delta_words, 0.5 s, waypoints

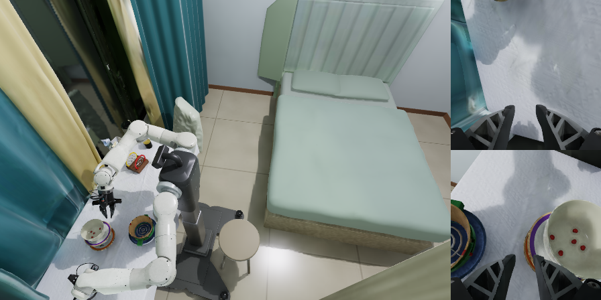R -658 1281 561, -3 84 -54, -98 -14 -17, 22. L -709 1327 223, -51 85 14, 79 53 -31, 23. Camera 1519, 0 78 63, 100 0 0

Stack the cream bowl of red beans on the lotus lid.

R right 5 up 6 away 4 tipaway 0 close 1 L right 0 tipaway 0 open 1
